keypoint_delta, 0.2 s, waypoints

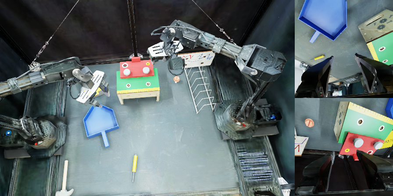R 39 759 539, -22 97 0, -90 -20 -40, 50. L -200 790 359, 24 97 -10, 43 -2 90, 49. Camera 983, -1 91 42, 100 2 0

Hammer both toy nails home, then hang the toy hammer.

R509492505500503488490495495 L489510474497503498482501496
